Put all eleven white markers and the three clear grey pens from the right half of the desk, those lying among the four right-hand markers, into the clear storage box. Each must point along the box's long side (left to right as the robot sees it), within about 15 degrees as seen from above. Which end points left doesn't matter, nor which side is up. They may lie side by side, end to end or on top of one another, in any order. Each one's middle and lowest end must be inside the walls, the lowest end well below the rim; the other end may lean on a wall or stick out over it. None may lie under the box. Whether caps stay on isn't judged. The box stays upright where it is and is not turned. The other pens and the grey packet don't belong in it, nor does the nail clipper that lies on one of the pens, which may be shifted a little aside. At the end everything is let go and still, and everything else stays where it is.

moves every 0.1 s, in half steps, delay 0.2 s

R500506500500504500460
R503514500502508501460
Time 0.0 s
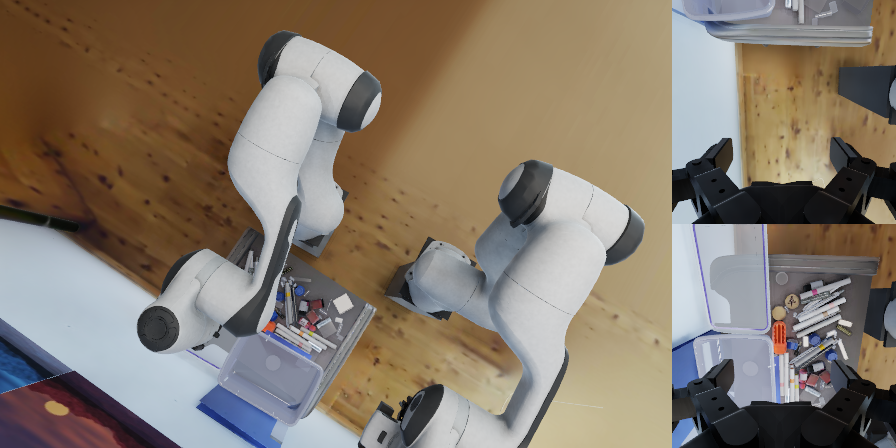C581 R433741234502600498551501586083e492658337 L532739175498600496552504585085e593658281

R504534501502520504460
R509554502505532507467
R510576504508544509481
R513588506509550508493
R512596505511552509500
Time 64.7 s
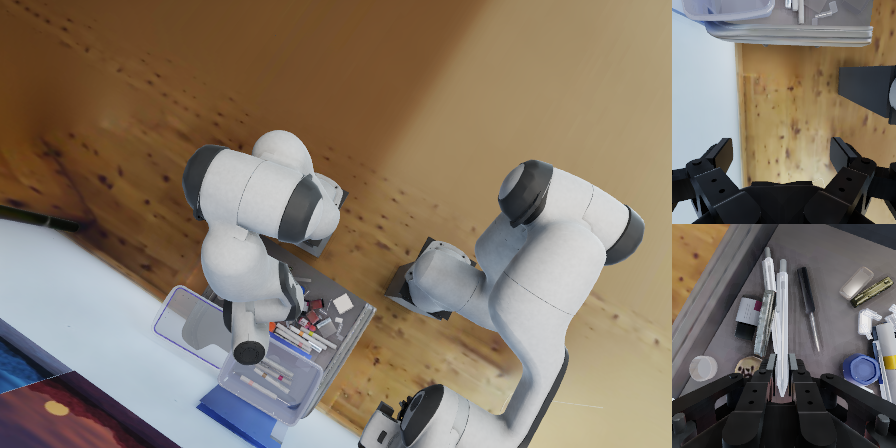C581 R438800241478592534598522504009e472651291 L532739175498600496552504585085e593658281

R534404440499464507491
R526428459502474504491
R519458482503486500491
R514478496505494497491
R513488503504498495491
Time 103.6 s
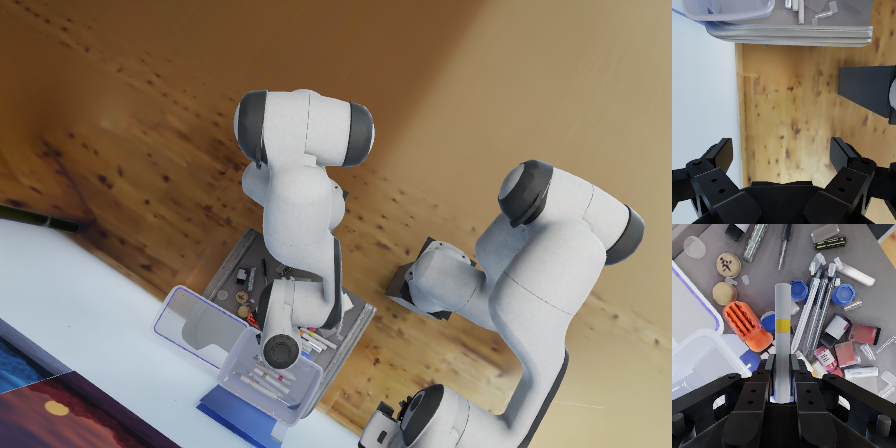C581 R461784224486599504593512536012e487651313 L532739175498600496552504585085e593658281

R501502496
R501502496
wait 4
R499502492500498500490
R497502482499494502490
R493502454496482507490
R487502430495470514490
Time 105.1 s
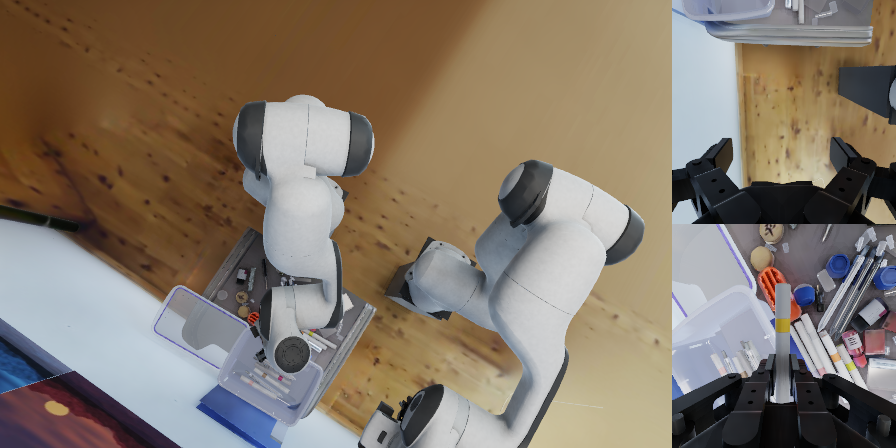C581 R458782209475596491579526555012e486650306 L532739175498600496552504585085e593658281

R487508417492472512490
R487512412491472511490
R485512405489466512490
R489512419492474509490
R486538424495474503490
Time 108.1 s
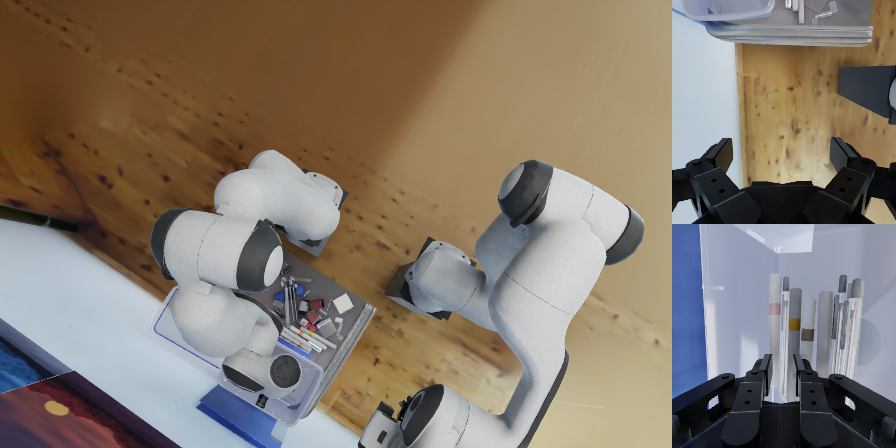C581 R450806178474591468543540581020e451663267 L532739175498600496552504585085e593658281

R500496503
R500494503
R499494504
R499494504
R499494504
R499494504
R499494504
R499494504
R499494504
R499494504
R499494504
R499494504
R499496504
R499498504
hold
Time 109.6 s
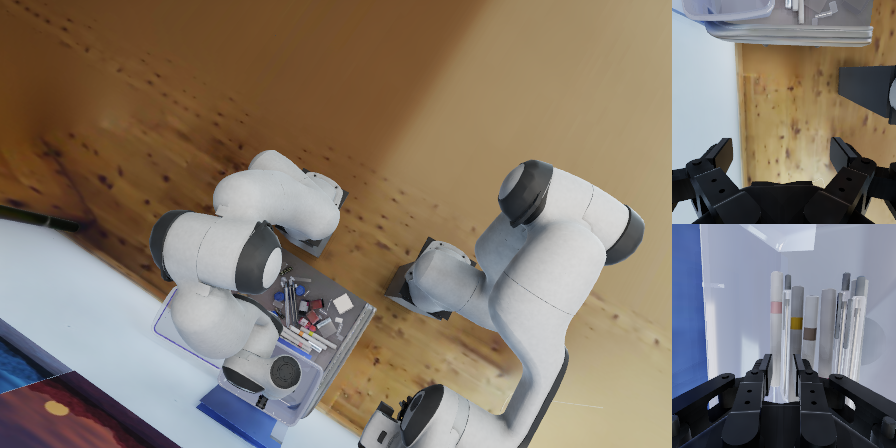C581 R450806178474591468543540581020e450663266 L532739175498600496552504585085e593658281

hold
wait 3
R503490503
R506478508
R511452518
R518428529
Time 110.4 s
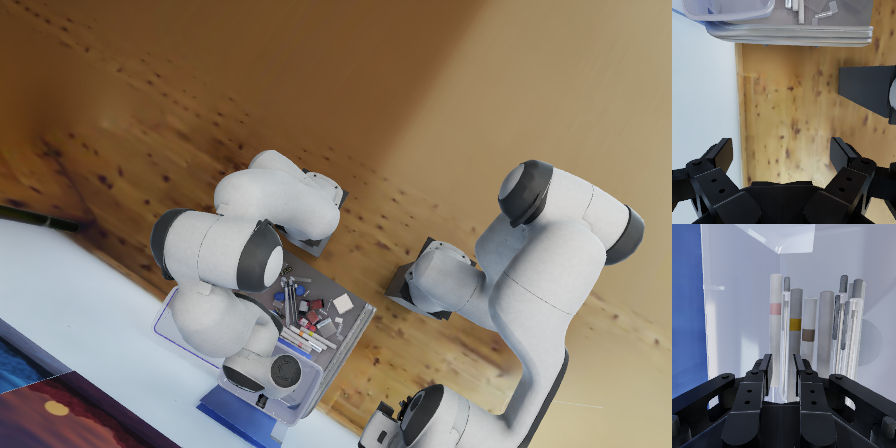C581 R450805179474591468542541581020e452662268 L532739175498600496552504585085e593658281

R516426530
R512414537
R510412546
R509410550
R486422562504498498540 L495506503498500499460
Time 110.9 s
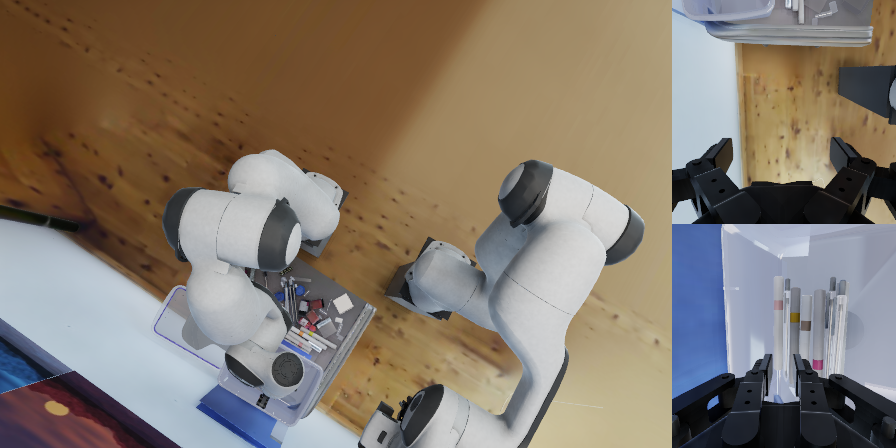C581 R453793182475591468544540580020e462656278 L532739175498600496552504585085e593658281

R464436572507498498540 L489512509498500499460
R449448577507496498540 L484518512497500497460
R443460578508496497540 L470536525494498498460
R444468576508496494539 L458552535493498496471
R447474573509496492527 L451564544490498496481
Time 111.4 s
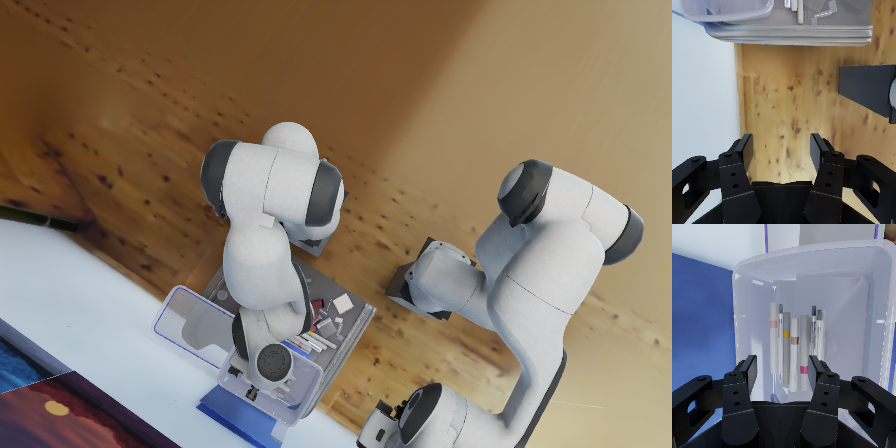C581 R445780195477593473546535582063e476650295 L530741176500600494553505585034e593658281

R450480573511496491516 L444570552490498496495
R451480571511496491500 L443572554490496496500
R452480570512496489500 L441572555489496498500
R468484552509496492500 L456556541493496499500
R468484552509494492500 L456558541493496499500
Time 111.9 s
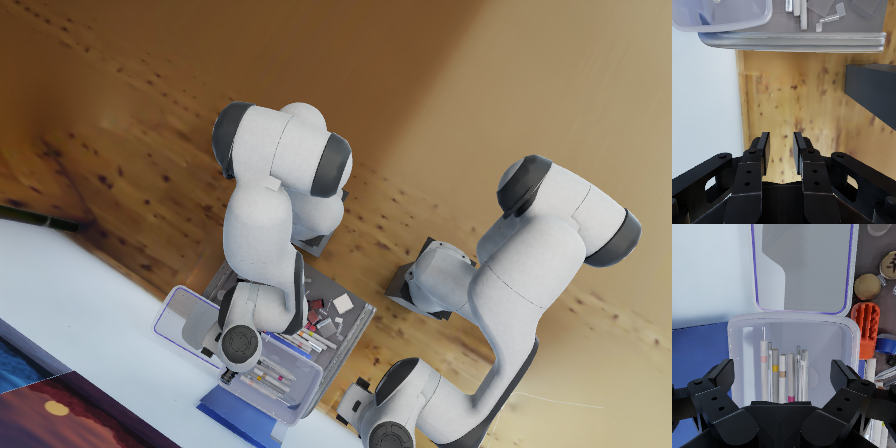C581 R434777207481595477547529583085e479650306 L521751184504599487553509584022e592658282

R467484553511494491500 L452560540493496499500
R460482561512494489500 L444570546491496498500
R471484549509496489500 L452562540497496497500
R468482549508496488500 L449566543497496497500
R464482551508494488500 L446568543497496497500
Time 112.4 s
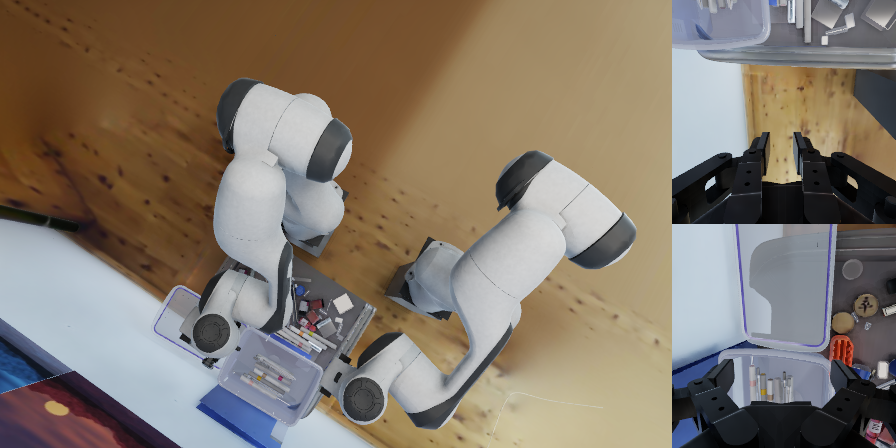C581 R425773217484597483549523584085e479650314 L514760191506598480553514584022e590658282

R456480557509494487500 L439576548495496496500
R463482545506496490500 L450564542497496497500
R458478545508496491500 L449568543495496496500
R454476547508496491500 L449570543495496496500
R444474555509496489500 L445574545494496495500
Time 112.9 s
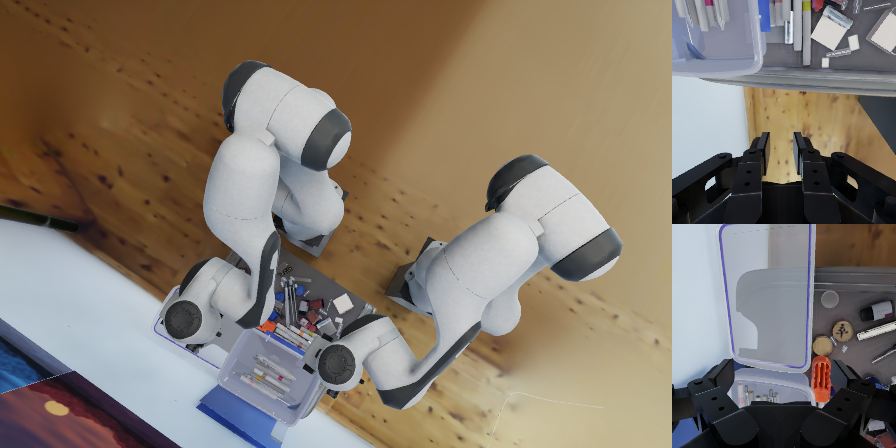C581 R417771227488599488550517585085e480651319 L505770198508597476552517584022e583655278

R453478544508496491500 L457562531494496495500
R449478546508494491500 L454564529495496493500
R449478549509494489500 L448564529495496493500
R444476555511494491500 L440568532494496495500
R449478546509494492500 L444560531
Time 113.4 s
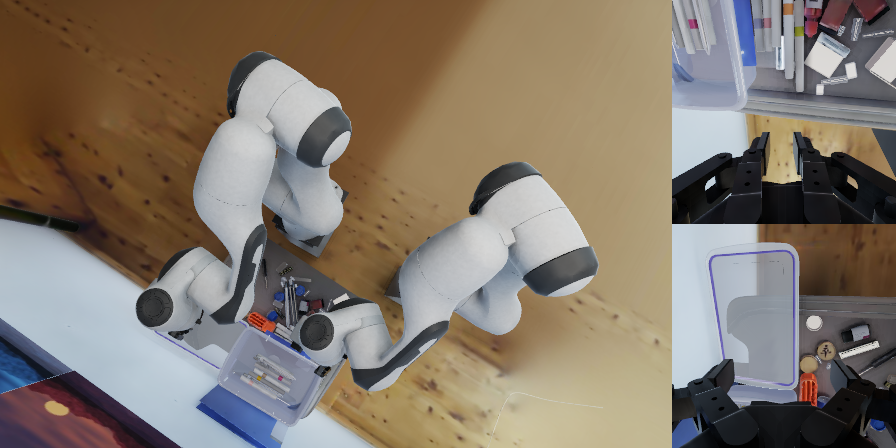C581 R409768236493599492551510585085e481651322 L498780205512594469552521583022e574653272

R452480543509494492500 L451562526501496498500
R457482540508494494500 L460560515
R460486537510494495500 L467560511504496498500
R461488532510492495500 L471556512506496500500
R465490528508492497500 L471550515506496500500
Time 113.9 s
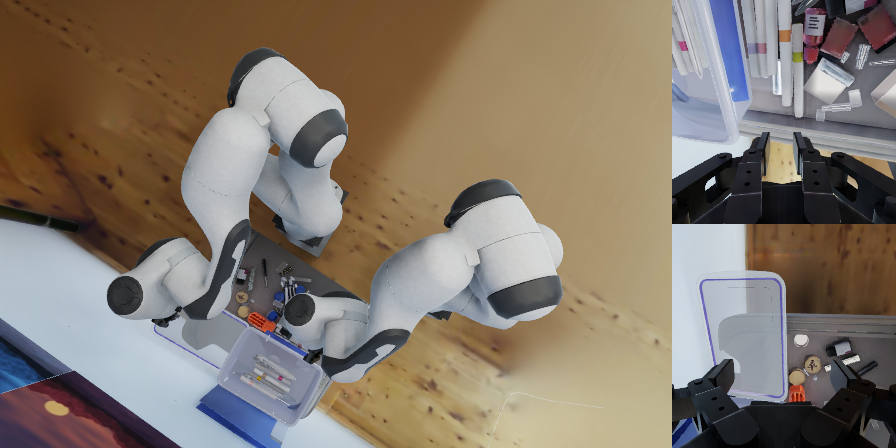C581 R401764244497600495552506585085e480651323 L492790209514592463552524582022e563652263

R469492523508492497500 L471542515507496501500
R476496516508492497500 L477528512507496501500
R477498514508494497500 L483524507507496501500
R477500514508494497500 L490522502506496500500
R474500515508492497500 L494522498
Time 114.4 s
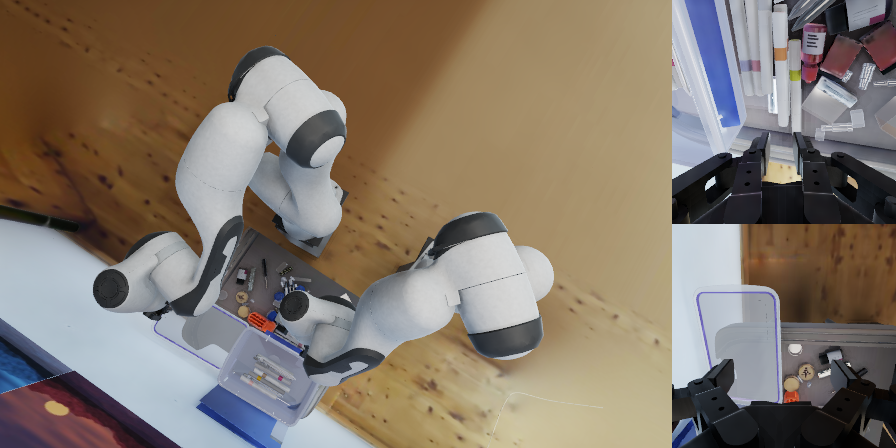C581 R398762248499600497552503585085e480652323 L489796210514592465552524582022e556652250

R471500518508492497500 L496526499
R473500516507492495500 L496524499
R475502513505494497500 L496520502504496498500
R479504508507494498500 L493514502504496498500
R482506505507492498500 L494510500
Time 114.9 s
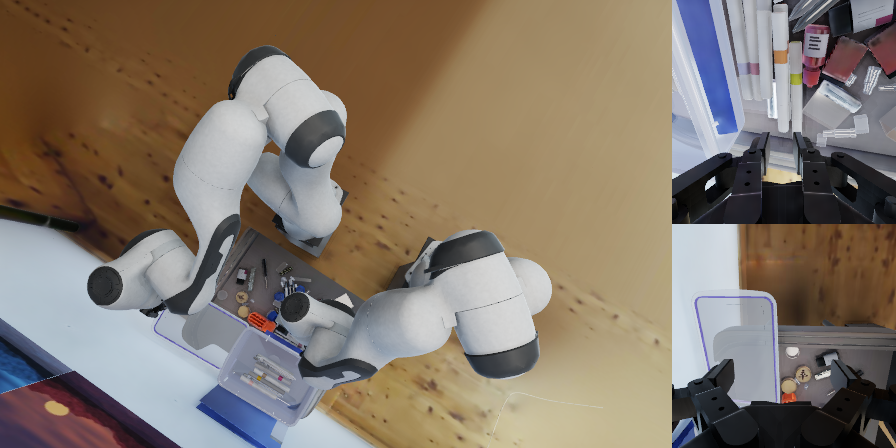C581 R397761250499600497552503585085e480652323 L489799210514592465552524582022e555652245

R483506504507492498500 L494506498
R483506504507492498500 L497506497
R485506502507494498500 L496506499
R486506501504496498500 L497506500
R490506499 L497504503
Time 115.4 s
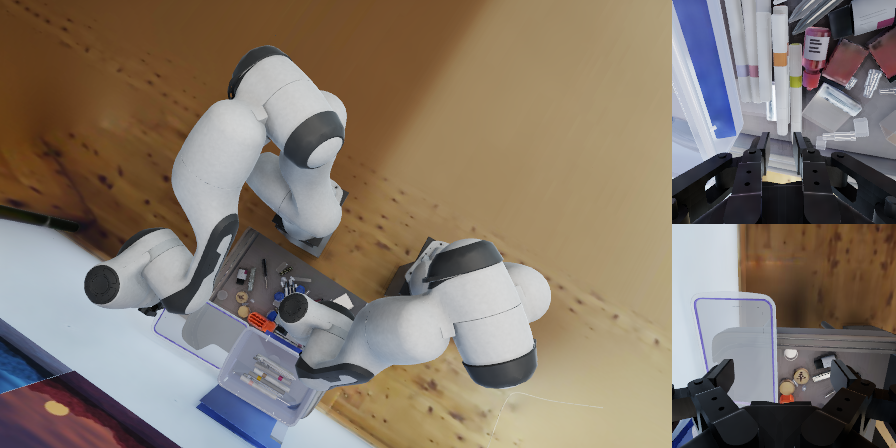C581 R396761250500600498550501586085e480651322 L489799210515592465551523583022e554652241

R496504499
hold
R504498498
R504496498
R504496498
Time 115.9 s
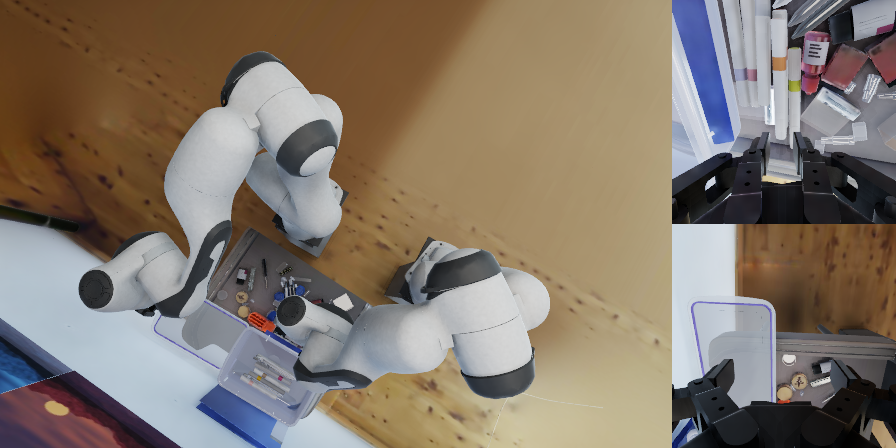C581 R394763251501600501549499587085e478651320 L488800210515593467550521584022e554653238

R504496498
R504496498
R504496498
R504496498 L503498497
R504496498 L503498497
R503496500 L504506493
R503496500 L504516490497498500500
R504496501 L505526488
R506498500 L507536492
R506498500 L504540498508496499500
R506502500 L502538504510496498500
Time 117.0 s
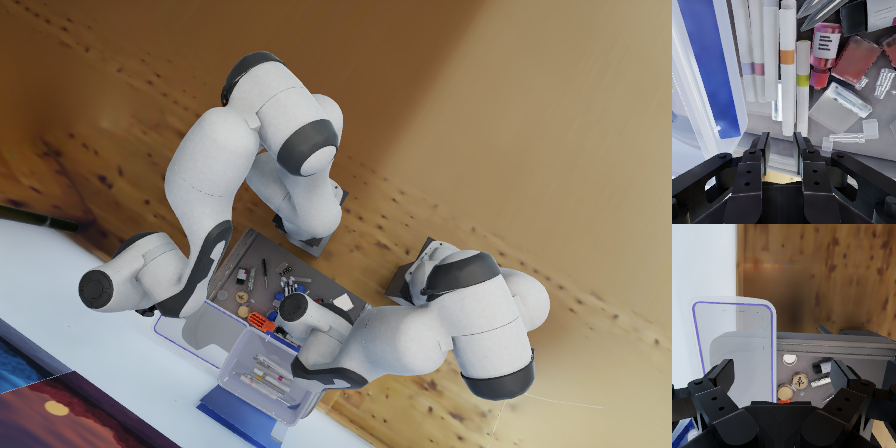C581 R394762250500600500549500587085e478651320 L489801207515591462550526582022e553653235

R507504501 L496536507508498499500
R507504501 L493532508507498498500
R506504500 L493528508506498500500
L495524509507500498500
L496522507
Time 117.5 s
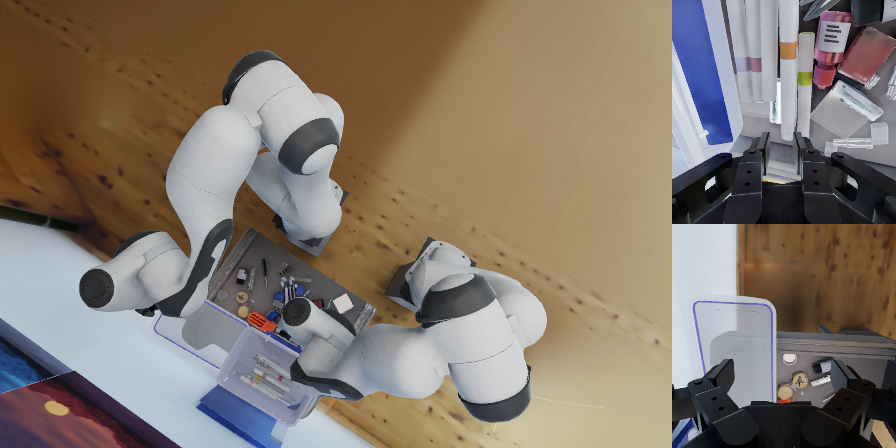C581 R394762251500600500549500587085e478651320 L490805206515592463549525583022e552655228

L498520506
L495518506
L493516508
L495514509
L495514509
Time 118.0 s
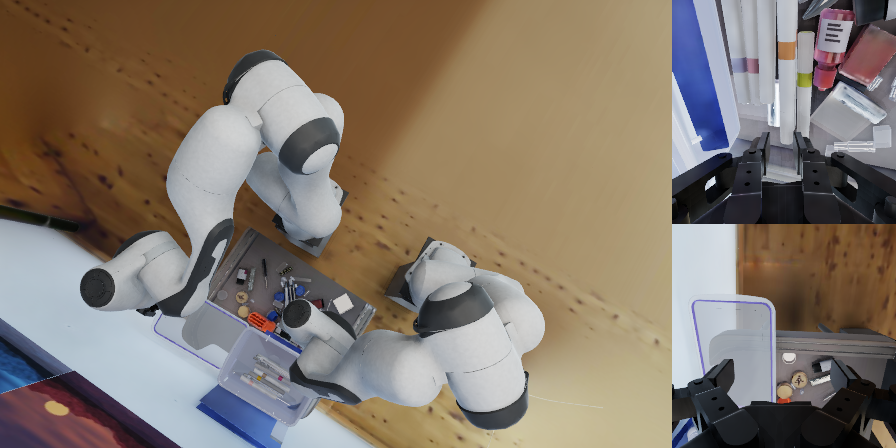C581 R395762250501600500549500587085e479651321 L490806206515592464550524583022e551656226

L495514509
L495512509
L496510507
L497506503
hold
